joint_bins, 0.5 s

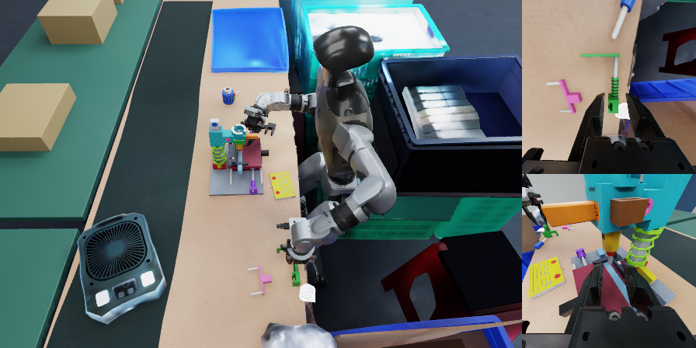R joints -9 -19 -5 -11 8 18 63, 276 -69 91, 46 85 -25, 88 -48 0, 27. L joints 64 98 38 2 -10 -16 -55, 140 344 54, 1 -7 -100, -100 2 -1, 29. Camera 260 737 948, -3 -61 -79, -100 5 0

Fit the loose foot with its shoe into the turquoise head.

128 128 128 128 128 128 128 86 142 161 96 141 110 122 173 93
